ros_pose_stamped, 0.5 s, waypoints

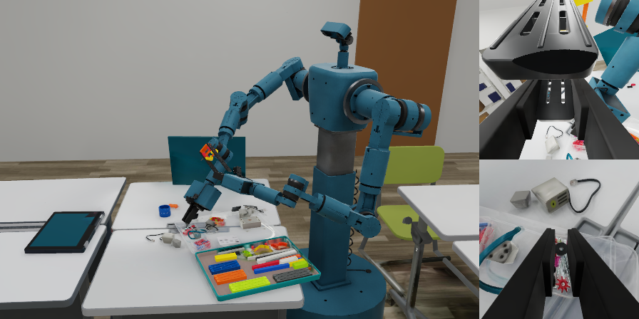R 683 58 51, 66 31 -68, 37 -93 -7, 10. L 578 148 254, 51 -86 6, -77 -49 -41, 24. Camera 1036 1614 876, -32 -88 -34, -94 34 0
right_pose: {position: {x: 0.6833, y: 0.0580, z: 0.0515}, orientation: {x: -0.904, y: -0.158, z: -0.383, w: 0.107}}
right_gripper: {position: 0.0103}
left_pose: {position: {x: 0.5780, y: 0.1479, z: 0.2536}, orientation: {x: 0.512, y: -0.455, z: 0.695, w: 0.218}}
left_gripper: {position: 0.0237}

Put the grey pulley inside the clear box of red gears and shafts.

right_pose: {position: {x: 0.6878, y: 0.0593, z: 0.0442}, orientation: {x: -0.904, y: -0.156, z: -0.383, w: 0.108}}
right_gripper: {position: 0.0074}
left_pose: {position: {x: 0.5780, y: 0.1479, z: 0.2536}, orientation: {x: 0.512, y: -0.454, z: 0.695, w: 0.218}}
left_gripper: {position: 0.0000}
